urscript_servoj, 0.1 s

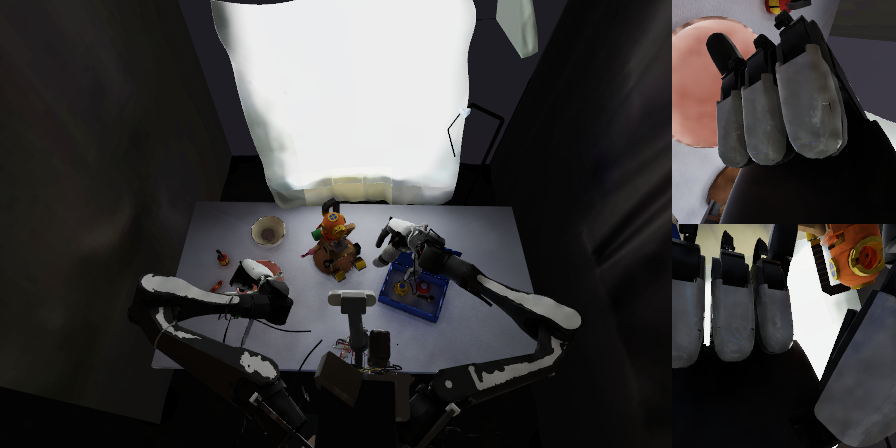R joints -7 -52 45 130 38 -147, 408 -80 191, -8 84 -53, -94 11 32, 60, tips 31 117 77, 34 32 83, 22 77 10, 38 76 -3, 52 74 -17. L joints 39 -50 25 -105 -87 166, 280 315 126, -20 22 -96, 94 31 -12, 54, tips 31 -108 76, 32 -28 79, 21 -71 12, 36 -70 -1, 51 -70 -13. Camera -127 9 1200, 53 3 -85, 4 -100 -2
servoj([-0.1187, -0.9162, 0.7835, 2.2624, 0.6658, -2.5713]) # right
rq_move(94) # right
set_thumb([0.031, 0.117, 0.077]) # right
set_index([0.034, 0.032, 0.083]) # right
set_middle([0.022, 0.077, 0.010]) # right
set_ring([0.038, 0.076, -0.003]) # right
set_little([0.052, 0.074, -0.017]) # right
servoj([0.6811, -0.8713, 0.4384, -1.8406, -1.5129, 2.9033]) # left
rq_move(107) # left
set_thumb([0.031, -0.108, 0.076]) # left
set_index([0.032, -0.028, 0.079]) # left
set_middle([0.021, -0.071, 0.012]) # left
set_ring([0.036, -0.070, -0.001]) # left
set_little([0.051, -0.070, -0.013]) # left

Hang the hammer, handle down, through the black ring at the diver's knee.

rq_move(78) # right
set_thumb([0.031, 0.116, 0.077]) # right
servoj([0.7668, -0.9101, 0.4830, -1.8447, -1.5993, 2.8308]) # left
rq_move(83) # left
set_thumb([0.031, -0.109, 0.077]) # left
set_index([0.032, -0.027, 0.080]) # left
